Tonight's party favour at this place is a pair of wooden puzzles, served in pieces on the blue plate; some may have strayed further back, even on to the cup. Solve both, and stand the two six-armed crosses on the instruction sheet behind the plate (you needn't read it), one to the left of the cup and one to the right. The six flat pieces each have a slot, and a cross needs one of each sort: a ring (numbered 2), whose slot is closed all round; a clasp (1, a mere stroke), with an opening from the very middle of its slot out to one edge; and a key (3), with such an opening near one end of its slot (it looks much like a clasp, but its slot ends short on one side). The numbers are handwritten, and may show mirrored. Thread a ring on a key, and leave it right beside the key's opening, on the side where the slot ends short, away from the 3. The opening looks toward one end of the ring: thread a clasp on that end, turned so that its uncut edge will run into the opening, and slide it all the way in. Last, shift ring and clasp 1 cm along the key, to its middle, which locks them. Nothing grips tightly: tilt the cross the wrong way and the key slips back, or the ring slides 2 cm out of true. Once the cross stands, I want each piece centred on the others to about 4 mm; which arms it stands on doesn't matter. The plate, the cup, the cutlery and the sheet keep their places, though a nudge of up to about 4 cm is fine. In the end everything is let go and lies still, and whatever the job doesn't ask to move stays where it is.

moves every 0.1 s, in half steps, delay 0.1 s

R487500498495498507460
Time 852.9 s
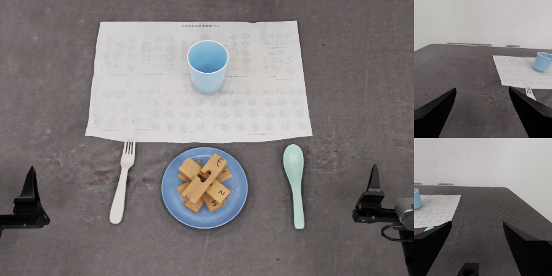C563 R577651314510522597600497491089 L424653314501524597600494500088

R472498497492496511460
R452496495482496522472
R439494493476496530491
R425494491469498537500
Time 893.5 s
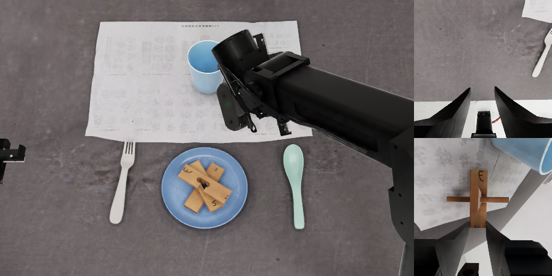C563 R536663364535571561473445579027 L420650309499600500600501500040

hold
hold
hold
hold
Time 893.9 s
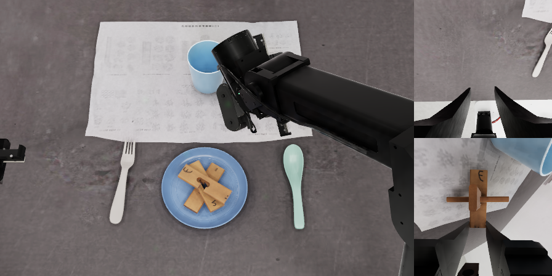C563 R536664364535571561473445579027 L420650309499600500600501500040

R500500500499500502516
R500500500499500502515
R500500500500500500512
hold
hold
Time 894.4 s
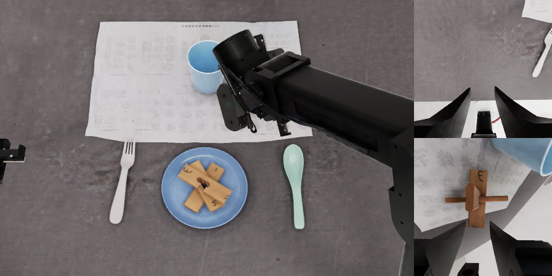C563 R536664364534572561473445579041 L420650309499600500600501500040

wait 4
R498494496 L523502499500492500506
R494488491 L547502499499484502506
R489474477 L586504500499470504500
R483460468 L612508501499458509500
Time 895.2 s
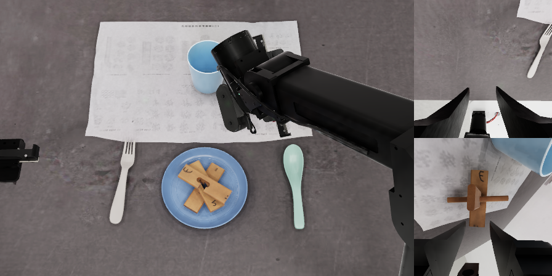C563 R535662362535572560473446580041 L429650309497600499600503507045

R492450463 L624510502501448508500
R506448460 L623510504503444510500
R542452434492534521500 L621510506507444510500
R569462407484566543500 L621512506509446511500
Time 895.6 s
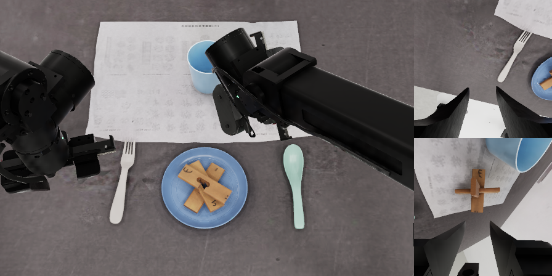C563 R536652354535573559480445581041 L455652308492600498594508533045

R588478394481588558500 L620514504512446511500
R594488393481598560500 L620516504512446511500
R596498394482602556500 L619518506515448510500
R594504393482604553500 L617520505516448509500
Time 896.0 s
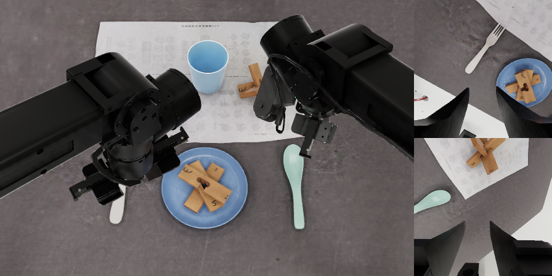C563 R555648336531590530549458576041 L481655309487599502580509560045

R592506396483604552500 L613526504517450507500
R590506397484604550500 L611530506517450507500
R576506414485590541500 L591536506514458508500
R561506428486574534500 L570542506513468507500
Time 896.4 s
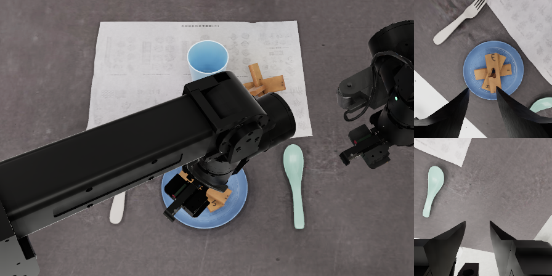C563 R574649317513599505595486528041 L505660309485598508561503579045

R539504449490552525500 L537542507508480506500
R528502461493538517500 L517542507504490505500
R511500478497518510500 L503526507502496504500
R501500488499506504500 L498512506
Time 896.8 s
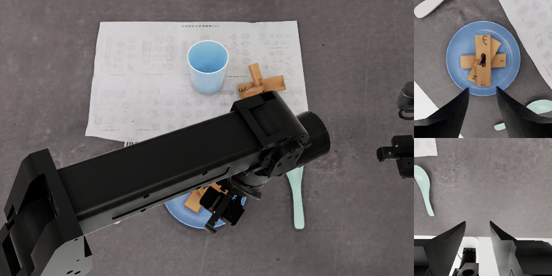C563 R581650310502600499600498500041 L511667310483598509555501584045

R493498495 L495506504
R495498497 L495506504
R497498498 L495506504
R498498496 L493506503
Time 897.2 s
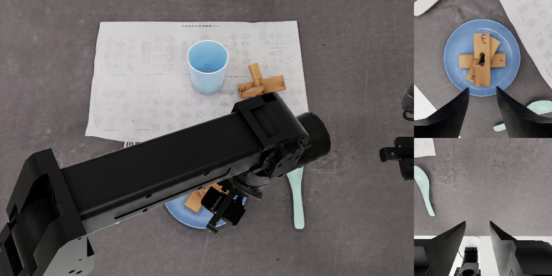C563 R581650310502600499600498500041 L511667310483598510554501584045

R498498496 L494504501
L497504500
L497502500
hold
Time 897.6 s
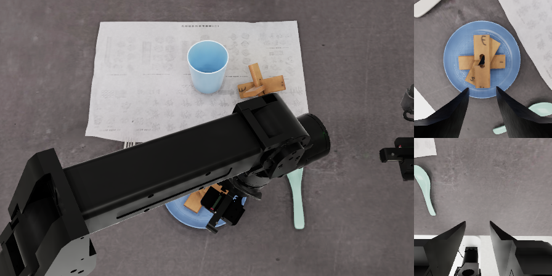C563 R581649310501600499600499500041 L510668310482598510554502584045

hold
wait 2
L499514502500498500500
L495528504
L497532505
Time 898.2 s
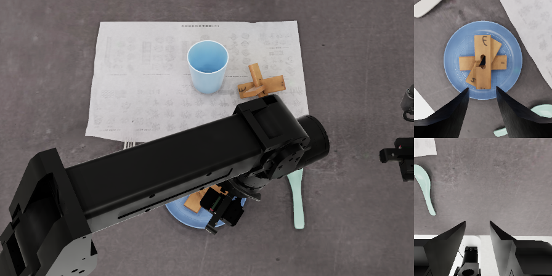C563 R581649310501600499600499500041 L510670310480598510554502584045

L500526507
L502512504
L503504502
hold
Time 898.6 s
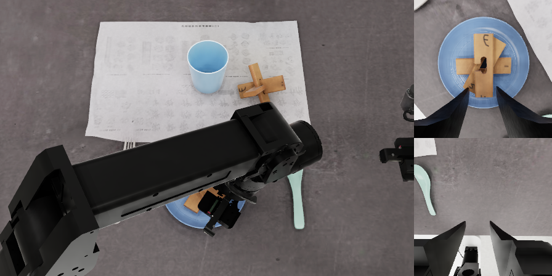C563 R581649310501600499600499500041 L509673311481598510553502585045

hold
L502500501500500500460
L502500501500500500460
L500500500500500500470
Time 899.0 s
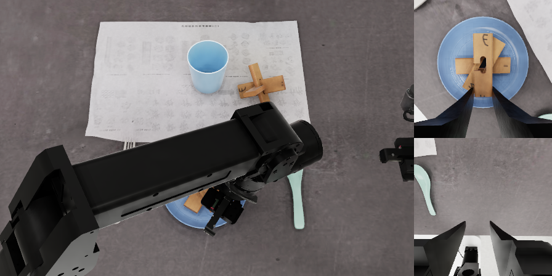C563 R581649310501600499600499500041 L510673311481598510553502585027

L500500500500500500474
L500500500500500500474
L500498500500500500474
L490472500
L482448502
L453430503490534500490
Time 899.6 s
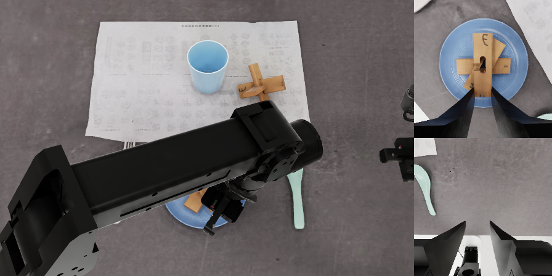C563 R581649310501600499600499500041 L508669311481598510553502585027

L429428506478566499490
R473502503500496500505 L418442505471590499490
R449506506500490500505 L421454500469600495490
R411510508500484500500 L425462498473602490490
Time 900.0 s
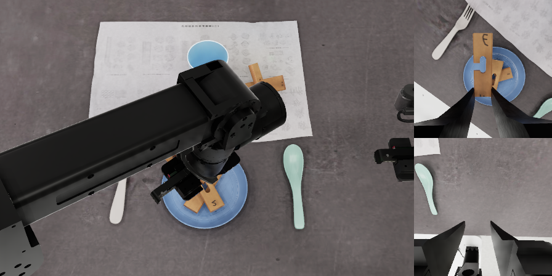C563 R576650310501600498600499505045 L493658313484599503586512550027

R386512512500482500500 L427464499476602485490
R375516514500482500500 L429468503483602483490
R375516516501484498500 L430470504485602480490
R374516518503482500500 L432472506489600477490
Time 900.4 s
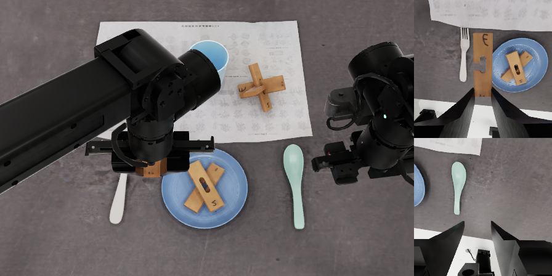C563 R552652311501600498598499521045 L477652314492600496599508490027

R375518516503482500500 L432474506493600475490
R377522518503482500500 L433476504499598474490
R377526518501482498500 L435476505501598474490
R377532518501480498500 L438478507507596473490
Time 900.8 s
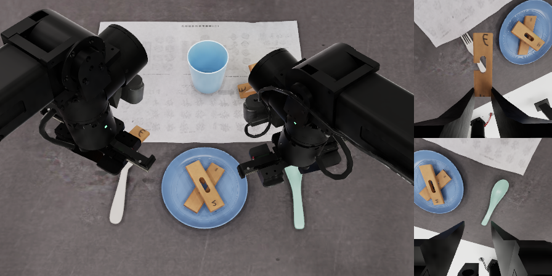C563 R527656314501600498593499536045 L461648315501600495577496436027

R376538515503480500500 L438478507510594473490
R396542514503484500500 L441478507514594473490
R416544514501488498500 L442480505516594474490
R450544511 L452482505516582477490
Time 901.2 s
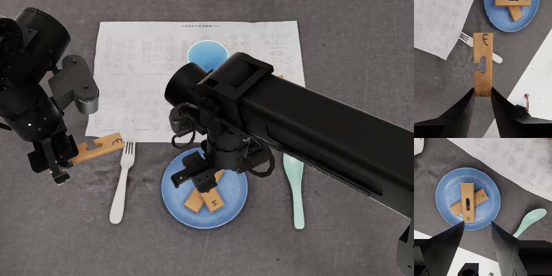C563 R505664316502600498588500548045 L446645317511599497531493405027

R470542508 L462484505515570479490
R488526506 L477486501513554482490
R497514505 L487488501510540485490
R499508504 L503490500507524487490
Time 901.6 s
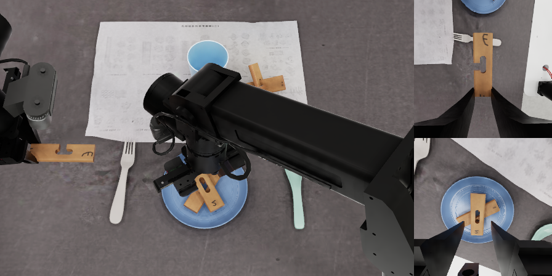C563 R502668316502600498587500549045 L438643318516599498496499400027

R499506504 L510492500503510490490
R499506504 L513492499503504490490
R500504503 L513492499503502490490
L514494500501502491490
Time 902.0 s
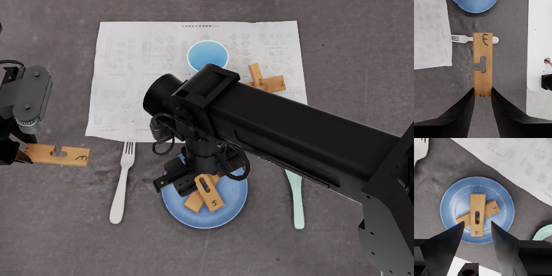C563 R502669317502600498588499548045 L437643318517599498492500400027

L514494500501502491490
L510494500502500494490
L507496500
L504498501
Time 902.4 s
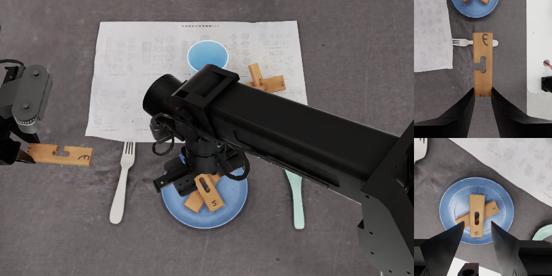C563 R502669317502600499588499548045 L439642317520598499492500400027

hold
hold
hold
R498514499
R494528498
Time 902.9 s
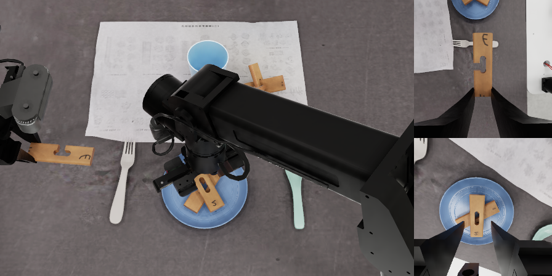C563 R502670317502600499588499548045 L439642317521598499492500400027

R497532498
R498528499
R500514500
R500506500
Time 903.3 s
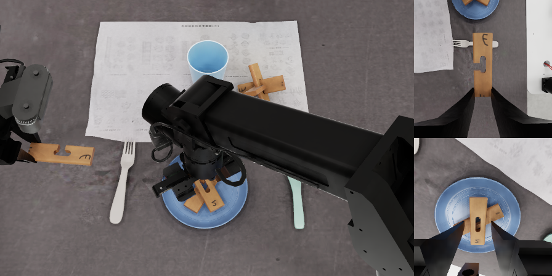C563 R501675317502600499588499548045 L439642317521598499492500400027

hold
hold
hold
R503502500500500500460
R503502500500500500460
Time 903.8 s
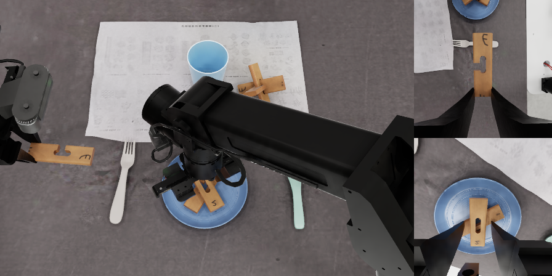C563 R501675317502600499588499548031 L439642317521598499492500400027

R501500498500500500469
R501498498500500500473
R501498498500500500474
R501496498500500500474
R500470500
R498442499
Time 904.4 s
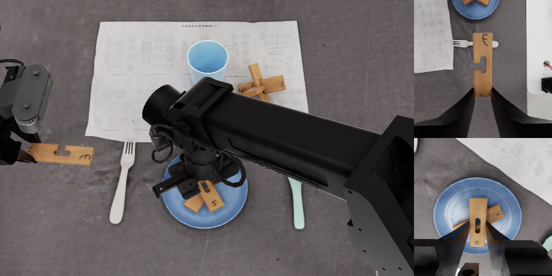C563 R501674316503600499588498548027 L439642317521598499492500400027

R490406497509516519490
R482388494517532534490
R463386490521550564490
R445396488521562584490
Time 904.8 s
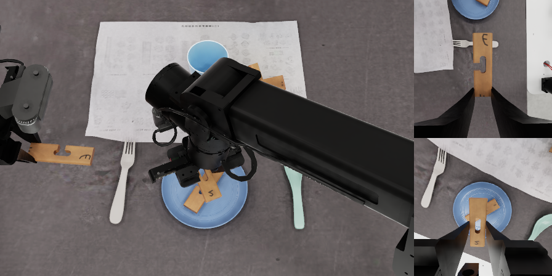C563 R499655315483598510594512533027 L439642317521598499492500400027

R426412486511560594490
R412424489505552597490
R411442490496540591490
R413446494493532586490
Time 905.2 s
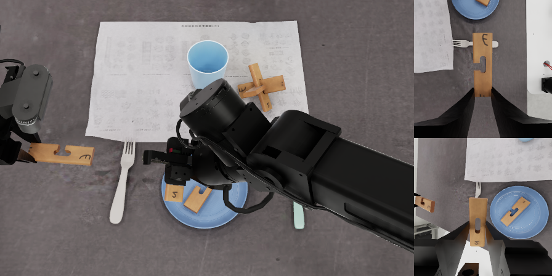C563 R487645311440575528579562503027 L439642317521598499492500400027

R418452501490524579490
R423456504490518576490
R431464510493510561490
R439474510493504547490
